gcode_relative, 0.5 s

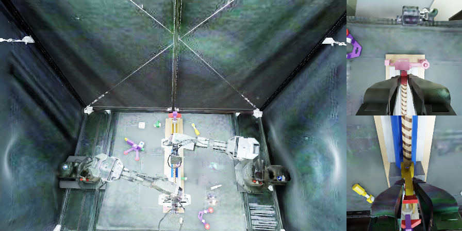R 146 -9 129, 14 0 -99, -1 100 0, 9. L -170 -12 124, -26 -2 -97, -2 100 -1, 9. Camera -208 17 1216, 45 -1 -89, 2 -100 2

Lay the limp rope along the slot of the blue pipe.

T1 G91 G1 X0.1 Y0.2 Z0.5 A0.0 B0.0 C0.0 S0.0
T2 G91 G1 X-0.9 Y0.2 Z-0.3 A-0.1 B0.0 C-0.2 S28.2
